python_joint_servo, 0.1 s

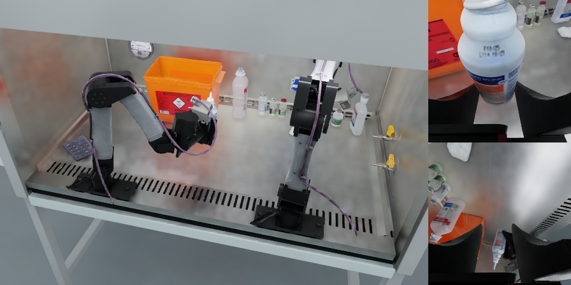R joints -8 91 94 -83 -8 75, 305 -293 218, 18 11 -98, -97 -12 -19, 50. L joints -66 98 31 55 -51 -6, 276 16 104, 96 -24 -14, -25 -97 -7, 57. Camera -741 -257 907, 75 18 -64, 24 -97 0
right.servo_j([-0.134, 1.596, 1.644, -1.450, -0.138, 1.317])
right.gripper.move(0.050)
left.servo_j([-1.144, 1.714, 0.547, 0.952, -0.887, -0.097])
left.gripper.move(0.057)

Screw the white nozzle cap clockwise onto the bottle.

right.servo_j([-0.148, 1.579, 1.685, -1.465, -0.130, 1.192])
left.servo_j([-1.008, 1.404, 0.352, 0.846, -0.883, -0.141])
left.gripper.move(0.044)
